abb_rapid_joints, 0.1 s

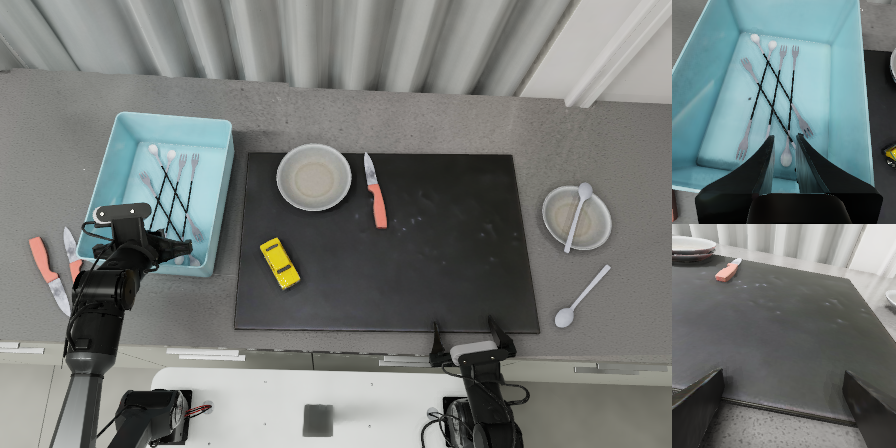R joints 2 -1 3 6 24 -11, 165 -273 23, 93 9 -37, 14 -98 11, 100. L joints 0 59 -52 0 45 -4, 283 299 135, 65 4 -76, 10 -99 2, 16. Camera 0 -1 921, 38 -2 -93, 3 -100 3
T_ROB_R: MoveAbsJ [2.3,-0.7,2.9,5.7,23.8,-11.2], vmax, fine, tool0;
T_ROB_R: g_MoveTo 99.6;
T_ROB_L: MoveAbsJ [-0.2,58.7,-51.9,-0.1,45.3,-4.1], vmax, fine, tool0;
T_ROB_L: g_MoveTo 15.7;

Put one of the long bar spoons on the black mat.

T_ROB_L: MoveAbsJ [-3.1,77.5,-67.8,10.9,48.5,-31.3], vmax, fine, tool0;
T_ROB_L: g_MoveTo 15.2;
